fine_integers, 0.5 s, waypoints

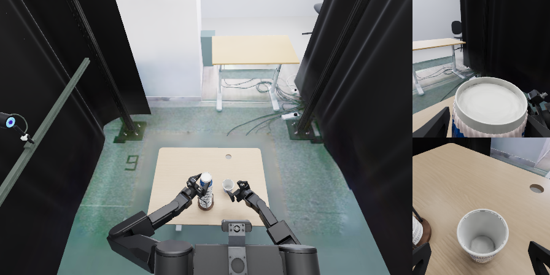R 500 -63 136, 70 58 -43, 64 -77 0, 99. L 448 112 348, 76 -65 0, -65 -76 1, 64. Camera -110 75 1416, 62 3 -78, 1 -100 -2
49965,-6265,13551,-22415,-8145,-14233,9899,44827,11249,34780,18118,-6648,17964,6397

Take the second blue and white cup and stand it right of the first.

49669,-6427,14194,-22386,-8142,-14263,9978,44975,11311,45301,18206,-6726,17964,6238
